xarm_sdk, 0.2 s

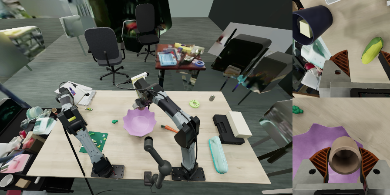R 361 46 233, 35 26 -90, 59 -81 -1, 59. L 400 632 73, 11 39 -91, -45 -80 -40, 65. Camera -130 -7 877, 66 3 -75, 3 -100 -1
right.set_servo_cartesian([360.6, 46.3, 232.5, -179.7, -26.1, 35.7])
right.set_gripper_position(460)
left.set_servo_cartesian([400.2, 632.3, 73.5, -156.3, 4.9, -27.0])
left.set_gripper_position(512)

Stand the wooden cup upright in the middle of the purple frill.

right.set_servo_cartesian([324.0, 57.5, 226.8, -179.0, -24.9, 40.5])
right.set_gripper_position(420)
left.set_servo_cartesian([400.2, 632.3, 73.4, -156.4, 5.0, -27.0])
left.set_gripper_position(504)
